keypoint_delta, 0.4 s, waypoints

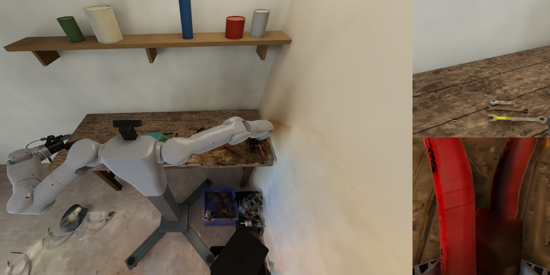R 339 918 707, -2 97 22, 99 -1 12, 41. L -845 726 637, 46 26 85, 88 -3 -47, 83. Camera 942, -1 76 65, 100 2 0

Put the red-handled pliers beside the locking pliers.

R500509500541499504459500495
